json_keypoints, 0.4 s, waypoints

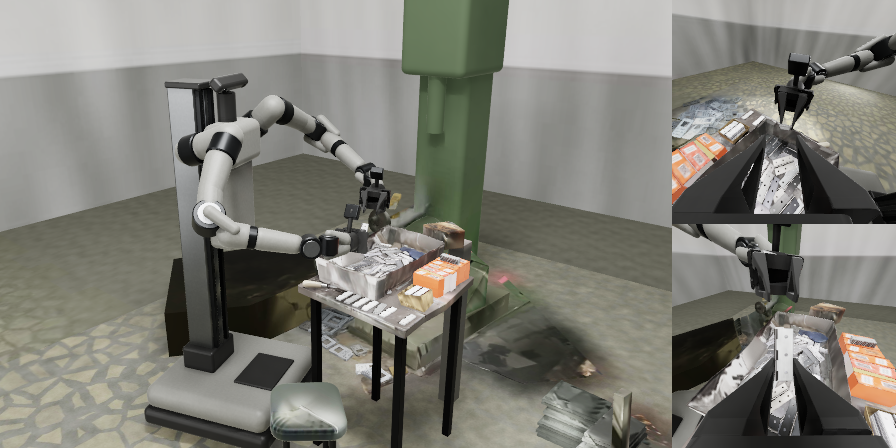R 446 -17 169, 4 98 -19, 100 -3 1, 22. L 447 73 224, 14 -97 -22, -98 -16 8, 37. Camera 985 -1639 832, -34 88 -34, 93 36 0
{"right": {"points": [441.9, -134.6, 190.9, 425.3, -16.0, 168.3, 467.2, -17.5, 168.8]}, "left": {"points": [430.5, 188.6, 251.1, 418.6, 68.3, 226.6, 475.1, 77.3, 222.0]}}

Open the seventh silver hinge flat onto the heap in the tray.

{"right": {"points": [444.3, -125.4, 193.6, 430.3, -6.3, 175.1, 465.4, -7.3, 175.9]}, "left": {"points": [430.2, 183.4, 246.7, 418.8, 63.4, 220.4, 475.0, 72.9, 215.0]}}
